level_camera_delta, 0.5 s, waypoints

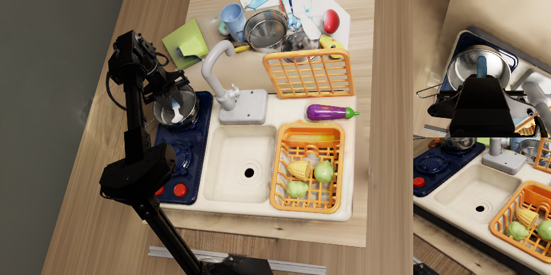R -329 643 415, 6 98 -21, 96 0 29, 15. Camera 700, -34 84 42, 93 37 0

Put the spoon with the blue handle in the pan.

R497510501500499500485
